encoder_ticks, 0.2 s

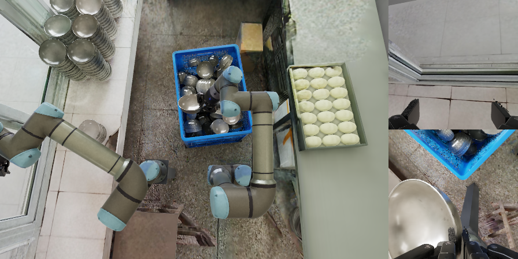R joints 93 -105 95 -71 -65 -140, 327 -14 270, -17 41 -90, -65 -73 -21, 9. L joints 149 -100 75 -79 -61 -208, -2 781 434, -30 44 -85, 95 9 -29, 87. Camera -26 -24 1314, 22 4 -97, 5 -100 -3
3101,859,3125,1242,1305,454,9,3743,907,2896,1153,1358,-319,87

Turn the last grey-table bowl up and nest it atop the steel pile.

3231,970,3043,1133,1288,503,0,3743,907,2896,1153,1358,-319,87
